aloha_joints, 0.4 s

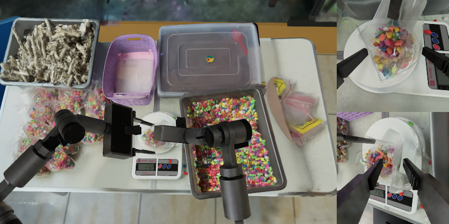R joints 136 -93 -100 -67 26 92 16, 493 -105 80, 25 40 -88, 7 -91 -40, 32. L joints -121 -107 126 -62 -34 67 47, 486 -40 53, 7 -64 -76, -99 -12 1, 92. Camera 239 -195 964, 35 11 -93, 8 -99 -8
[-2.110, -1.875, 2.203, -1.076, -0.598, 1.176, 0.824, 1.00, 2.370, -1.622, -1.753, -1.175, 0.452, 1.614, 0.272, 0.35]

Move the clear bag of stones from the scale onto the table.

[-2.111, -1.882, 2.205, -1.060, -0.594, 1.164, 0.827, 1.00, 2.371, -1.624, -1.757, -1.161, 0.451, 1.599, 0.265, 0.35]
